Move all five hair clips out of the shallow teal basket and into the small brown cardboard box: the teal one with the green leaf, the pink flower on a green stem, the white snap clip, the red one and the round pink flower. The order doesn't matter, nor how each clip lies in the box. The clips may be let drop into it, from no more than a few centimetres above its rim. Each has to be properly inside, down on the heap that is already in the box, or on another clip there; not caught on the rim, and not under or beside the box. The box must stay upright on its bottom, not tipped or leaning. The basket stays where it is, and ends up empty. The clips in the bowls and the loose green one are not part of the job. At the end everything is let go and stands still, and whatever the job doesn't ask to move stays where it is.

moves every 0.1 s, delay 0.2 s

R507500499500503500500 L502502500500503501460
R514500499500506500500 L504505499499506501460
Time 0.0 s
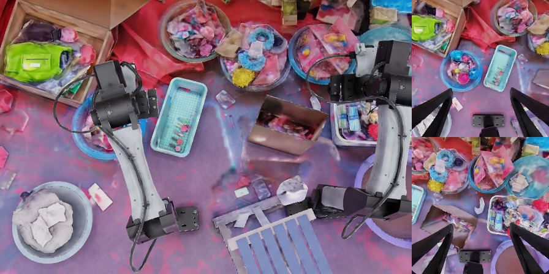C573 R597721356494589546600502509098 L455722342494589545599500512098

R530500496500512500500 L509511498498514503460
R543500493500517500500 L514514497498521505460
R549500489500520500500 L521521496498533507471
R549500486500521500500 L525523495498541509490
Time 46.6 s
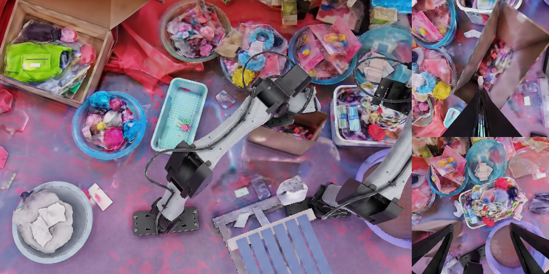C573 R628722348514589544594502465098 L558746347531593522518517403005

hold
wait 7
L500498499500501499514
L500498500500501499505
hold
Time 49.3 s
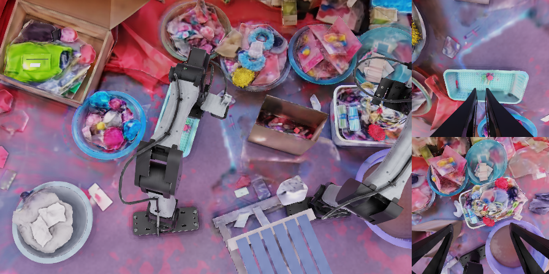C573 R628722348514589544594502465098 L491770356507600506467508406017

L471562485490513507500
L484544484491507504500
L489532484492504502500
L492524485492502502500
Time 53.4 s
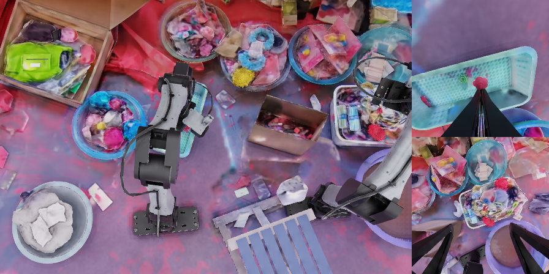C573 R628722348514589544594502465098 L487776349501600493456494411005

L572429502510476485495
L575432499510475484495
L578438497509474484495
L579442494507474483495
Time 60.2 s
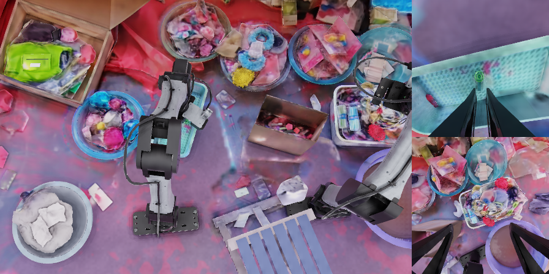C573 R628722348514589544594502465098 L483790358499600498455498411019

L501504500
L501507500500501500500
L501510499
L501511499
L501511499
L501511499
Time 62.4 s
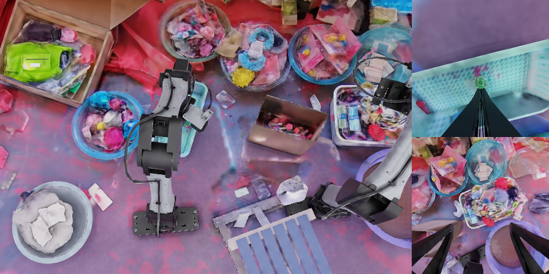C573 R628722348514589544594502465098 L485783354500600490456491411005

L563420500512479487496
L569428495509477486495
L572432492508476485495
L575437489508475485496
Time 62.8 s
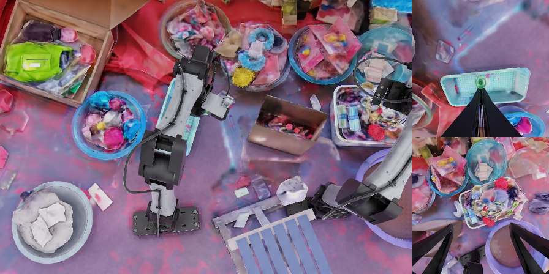C573 R628722348514589544594502465098 L504762355510600500469503405005

L576440486508475485495
L578447484507474485496
L579454483505474485495
L579469483503473486496
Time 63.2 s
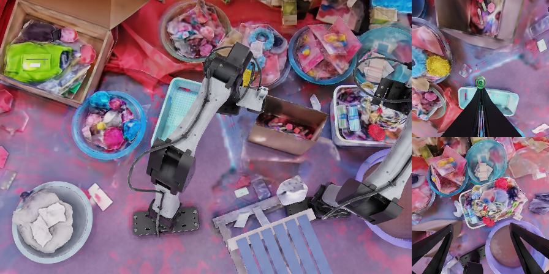C573 R628722348514589544594502465098 L533745350523597512489514402005

L579483486503473487495
L570498490502477491495
L559505492501482495495
L539505498502487497495
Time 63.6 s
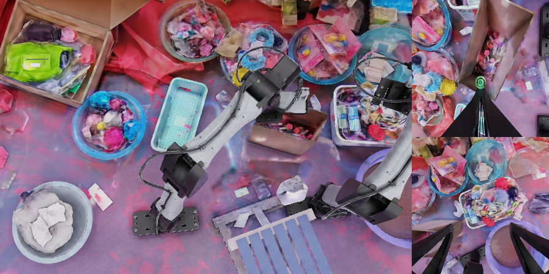C573 R628722348514589544594502465098 L557743344531593517506516401005

L526502501503490497495
L513493503504493497495
L508489503504495498495
L506489502504496498495
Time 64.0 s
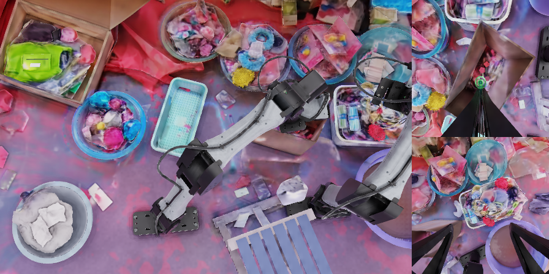C573 R628722348514589544594502465098 L567748343530593519515515402005

L506489502504497498495
L505488502504498498495
L505489502504498498495
L505489502503498498495
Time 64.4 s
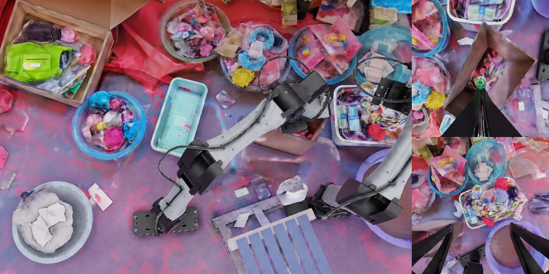C573 R628722348514589544594502465098 L567747343530593520517516403005

L503492501
L501496501
hold
hold
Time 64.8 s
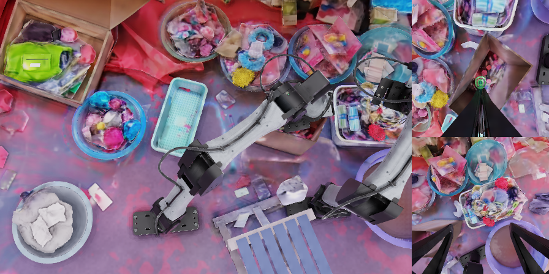C573 R628722348514589544594502465098 L568745344531592523518518403005

hold
hold
L500500499500501500514
L500500499500501500505
hold
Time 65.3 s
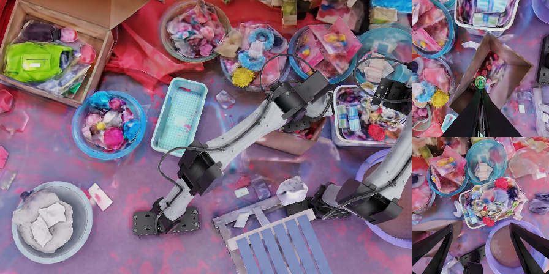C573 R628722348514589544594502465098 L568745344531592523519518403007

hold
L497493497500501500540
L494485495500501500540
L488469491500501500528
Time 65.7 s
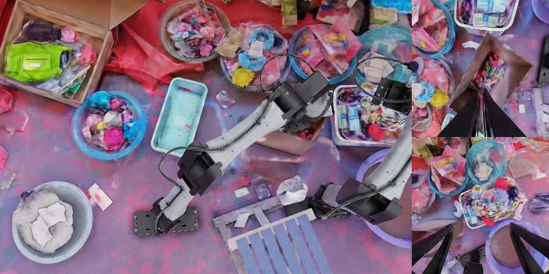C573 R628722348514589544594502465098 L568745344531592523519518403030

L485454489501501499510
L488457491502501497505
L493467495502501497500
L494484496
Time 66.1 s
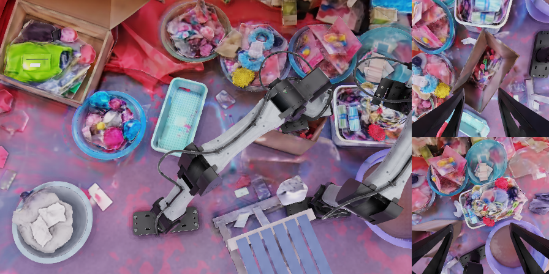C573 R628722348514589544594502465098 L563733340530593522518517403058

L498490499
L499498500
L499498500
hold
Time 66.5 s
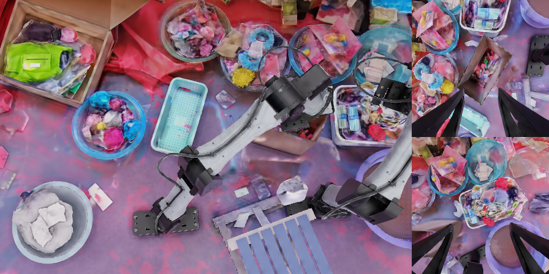C573 R628722348514589544594502465098 L563730340531592523519518403058

hold
hold
hold
hold
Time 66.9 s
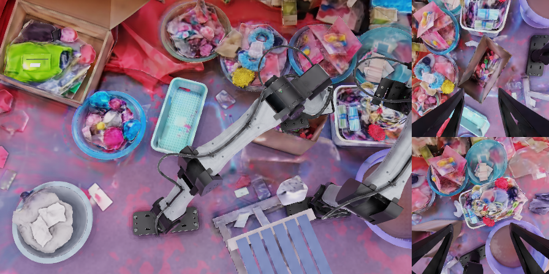C573 R628722348514589544594502465098 L562730339531592523518518403058

hold
hold
hold
hold
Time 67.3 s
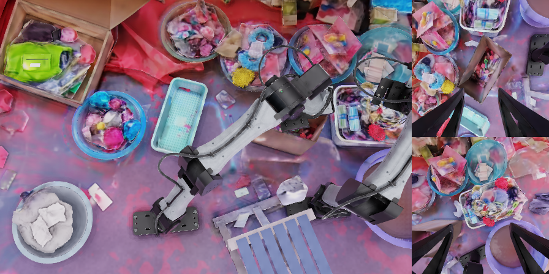C573 R628722348514589544594502465098 L562730339531592523518518403058

hold
hold
hold
hold
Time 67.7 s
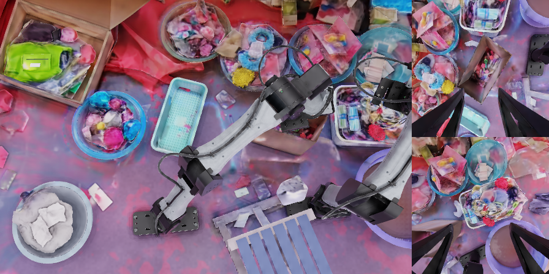C573 R628722348514589544594502465098 L562730339531592523518518403058

hold
hold
hold
hold
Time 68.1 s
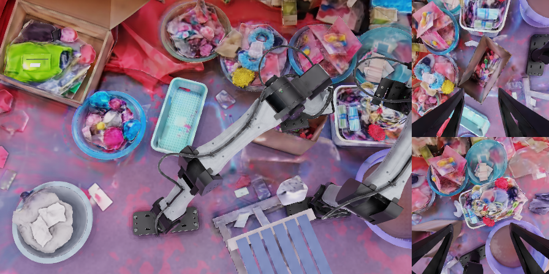C573 R628722348514589544594502465098 L562730339531592523518518403058

done
